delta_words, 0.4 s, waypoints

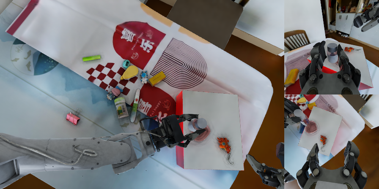R 342 532 -43, -22 68 70, 96 0 30, 87. L 172 555 35, 94 -4 35, 35 0 -94, 33. Camera 754, 0 97 22, 100 0 0

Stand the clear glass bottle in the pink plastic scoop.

R right 0 tipaway 0 open 1 L right 15 up 4 near 15 tipaway 2 cw 1 tipright 5 close 6
